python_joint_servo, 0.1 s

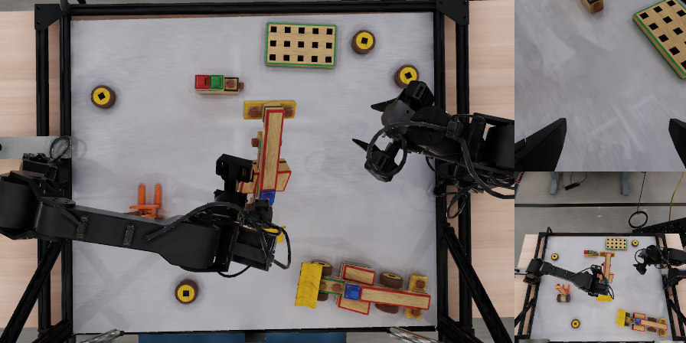R joints -16 49 39 -40 7 13, 89 -222 152, 29 57 -77, 86 -50 -6, 71. L joints -14 119 99 -61 -35 1, -11 15 123, 52 -29 -80, 82 -11 57, 63. Camera 0 -11 858, 0 0 -100, -1 -100 0
right.servo_j([-0.281, 0.861, 0.685, -0.705, 0.120, 0.224])
right.gripper.move(0.071)
left.servo_j([-0.241, 2.073, 1.733, -1.058, -0.610, 0.010])
left.gripper.move(0.063)

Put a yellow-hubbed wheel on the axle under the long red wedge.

right.servo_j([-0.481, 0.869, 0.611, -0.691, 0.154, 0.289])
left.servo_j([-0.210, 2.140, 1.861, -1.174, -0.697, 0.278])
left.gripper.move(0.022)
